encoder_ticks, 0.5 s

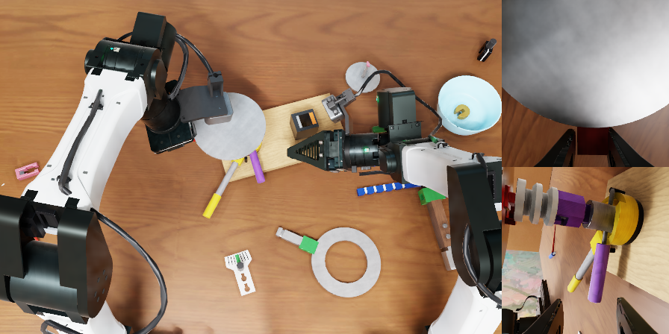R joints 10 114 54 3 -67 18, 349 -41 80, 7 94 -33, 27 -34 -90, 31. L joints -11 107 89 -67 13 62, 358 149 139, 6 -23 -97, -96 -26 0, 19. Camera 35 35 898, 33 1 -94, 1 -100 0
2158,3346,2657,2087,1281,2253,31,1919,3262,3059,1284,2195,2758,19

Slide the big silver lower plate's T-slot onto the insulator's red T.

2158,3346,2657,2087,1281,2253,30,1918,3260,3058,1294,2193,2741,0
